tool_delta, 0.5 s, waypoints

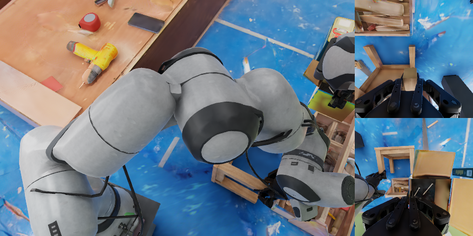R 388 711 393, 0 100 0, 55 0 84, 3. L 202 979 215, -41 88 23, -51 -1 -86, 36. Camera 1184, -8 89 46, 100 9 0

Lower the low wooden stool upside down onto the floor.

R500500500500500500497 L419501493501502500464
